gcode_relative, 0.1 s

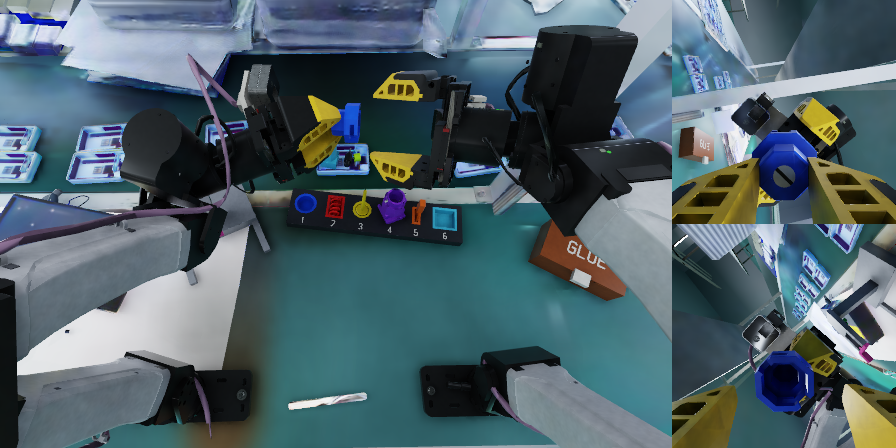R 288 -58 276, 36 90 -26, -61 1 -79, 65. L 296 1 272, 30 -94 15, -13 11 98, 27. Camera 22 2 590, 41 -1 -91, -2 -100 0

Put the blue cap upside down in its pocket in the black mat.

T1 G91 G1 X0.6 Y1.4 Z0.1 A0.0 B0.0 C0.0 S65.8
T2 G91 G1 X0.0 Y0.0 Z0.0 A0.0 B0.0 C0.0 S0.0
